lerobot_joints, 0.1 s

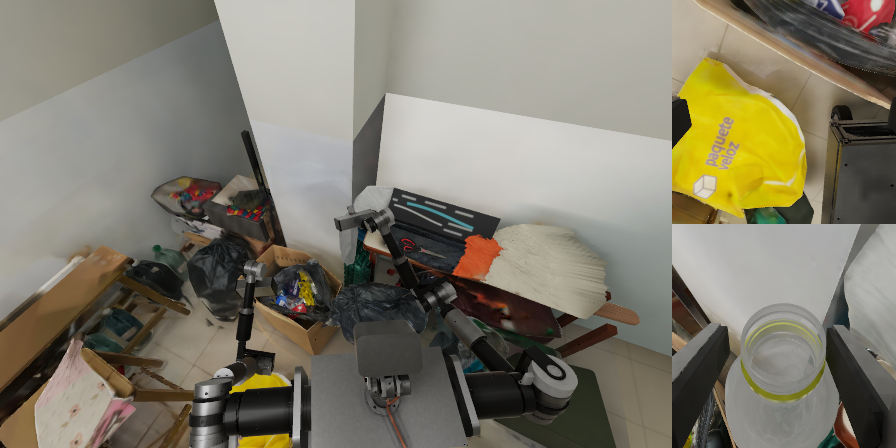R joints 160 -108 -109 -66 2 90 16, 699 12 559, 72 19 -67, 24 -97 -1, 39. L joints -110 -88 102 -111 -11 130 -17, 464 407 298, -1 -4 -100, -1 -100 4, 82. Camera -88 80 1476, 63 -1 -77, -6 -100 -3
{"right_j1.pos": 160.2, "right_j2.pos": -108.2, "right_j3.pos": -109.5, "right_j4.pos": -66.2, "right_j5.pos": 1.6, "right_j6.pos": 89.7, "right_j7.pos": 15.6, "right_grip.pos": 47, "left_j1.pos": -110.2, "left_j2.pos": -88.0, "left_j3.pos": 102.2, "left_j4.pos": -111.3, "left_j5.pos": -10.8, "left_j6.pos": 130.3, "left_j7.pos": -16.9, "left_grip.pos": 100}

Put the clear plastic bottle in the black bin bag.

{"right_j1.pos": 160.2, "right_j2.pos": -108.2, "right_j3.pos": -109.5, "right_j4.pos": -66.2, "right_j5.pos": 1.6, "right_j6.pos": 89.7, "right_j7.pos": 15.6, "right_grip.pos": 36, "left_j1.pos": -110.2, "left_j2.pos": -88.0, "left_j3.pos": 102.2, "left_j4.pos": -111.3, "left_j5.pos": -10.8, "left_j6.pos": 130.3, "left_j7.pos": -16.9, "left_grip.pos": 100}
